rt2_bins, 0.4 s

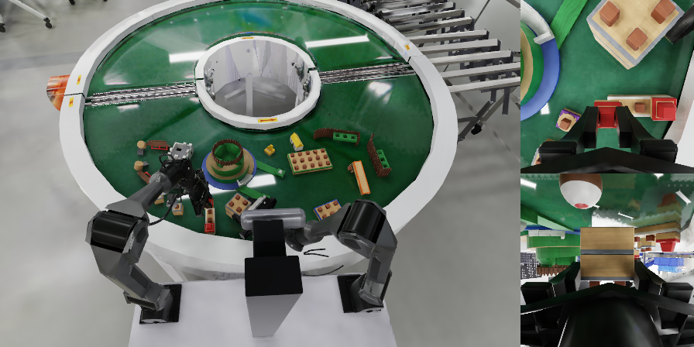R 260 49 74, 61 70 -36, -76 65 -1, 63. L 296 167 74, 7 -26 -96, -100 -4 -6, 19. Camera -181 28 920, 57 -4 -82, -5 -100 1

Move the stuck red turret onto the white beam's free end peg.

0 127 125 127 129 132 126 189 129 128 128 128 127 128 255
